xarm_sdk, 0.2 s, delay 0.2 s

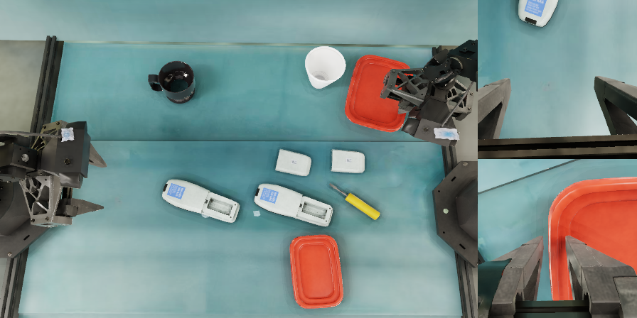R 195 -318 57, 1 4 -100, 27 96 4, 17. L 10 240 157, 2 -46 -89, -100 -4 0, 66. Camera -144 7 835, 29 1 -96, 2 -100 0
right.set_servo_cartesian([195.1, -318.4, 57.1, 177.7, -0.2, 164.2])
right.set_gripper_position(220)
left.set_servo_cartesian([9.9, 240.5, 156.8, 179.7, -27.7, -87.5])
left.set_gripper_position(835)

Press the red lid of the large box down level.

right.set_servo_cartesian([199.2, -315.7, 77.3, 177.7, -0.2, 164.1])
right.set_gripper_position(228)
left.set_servo_cartesian([9.9, 240.6, 156.8, 179.8, -27.7, -87.5])
left.set_gripper_position(844)
